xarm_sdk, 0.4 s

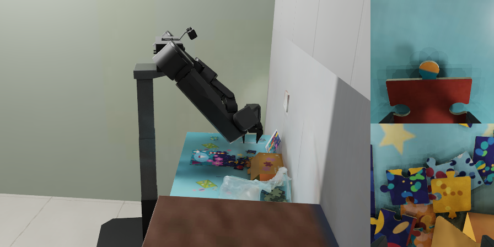R 514 24 108, 2 8 -100, 99 -11 1, 62. L 472 331 25, 1 0 -100, -99 -17 -1, 44. Base. Camera 51 -1615 811, 8 94 -34, 100 -8 0
right.set_servo_cartesian([513.9, 23.9, 108.0, 179.2, -4.7, 83.6])
right.set_gripper_position(528)
left.set_servo_cartesian([472.4, 330.9, 24.8, -179.3, -0.3, -80.1])
left.set_gripper_position(375)
base.move(0.0, 0.0, 0.0)

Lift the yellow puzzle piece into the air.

right.set_servo_cartesian([533.6, 33.6, 72.9, 180.1, -1.0, 89.2])
right.set_gripper_position(525)
left.set_servo_cartesian([463.3, 326.8, 20.4, -180.5, 0.1, -80.5])
left.set_gripper_position(512)
